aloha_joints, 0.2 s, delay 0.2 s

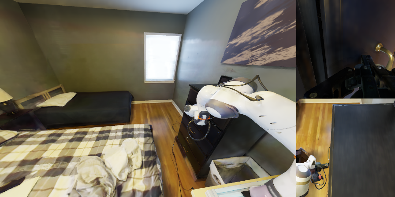R joints 44 60 -45 -109 -41 157 47, 649 -101 -296, 26 -73 -63, -2 65 -76, 0. Camera -47 585 353, 88 -10 -46, -10 -99 2
[0.764, 1.048, -0.778, -1.896, -0.709, 2.746, 0.822, 0.00]

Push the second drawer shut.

[0.766, 1.075, -0.812, -1.889, -0.726, 2.755, 0.841, 0.00]
